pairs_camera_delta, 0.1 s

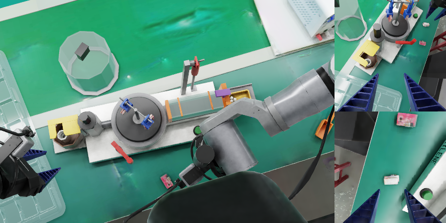R 116 118 1067, -4 26 97, -64 -75 17, 50. L -264 112 925, 54 -16 82, 69 65 -32, 52. Camera 1119, 0 -23 -97

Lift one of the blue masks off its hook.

R: position x=-1 y=+5 z=+12 rotation rx=+0.0 ry=-0.5 rz=-1.9 grip=+1 | L: position x=+0 y=+0 z=+0 grip=+1
